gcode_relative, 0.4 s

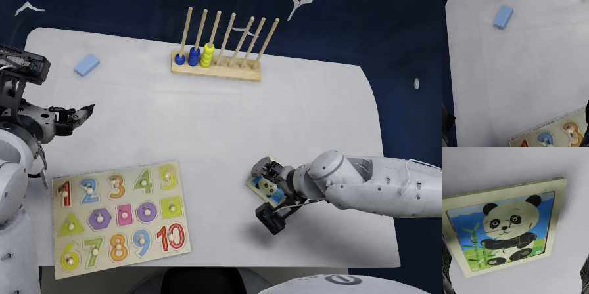R 350 -121 21, 19 22 -96, 66 70 29, 118. L 464 353 241, 81 -19 -56, -25 -97 -3, 120. Camera 147 196 850, 34 -22 -92, -7 -98 21

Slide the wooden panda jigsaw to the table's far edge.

T1 G91 G1 X33.5 Y21.4 Z0.1 A-0.4 B0.0 C-8.8 S117.2
